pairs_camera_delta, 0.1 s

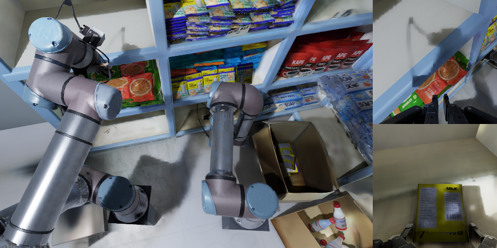R 184 -51 1550, 3 -12 99, 100 4 -2, 87. L -290 -186 786, 1 2 100, 85 53 -2, 12. Camera 1346, 0 -49 -87

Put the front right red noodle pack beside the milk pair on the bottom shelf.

R: position x=-4 y=+12 z=-91 rotation rx=+0.3 ry=+0.0 rz=+0.0 grip=+1 | L: position x=+0 y=+0 z=+0 rotation rx=+0.0 ry=+0.0 rz=-0.1 grip=-1
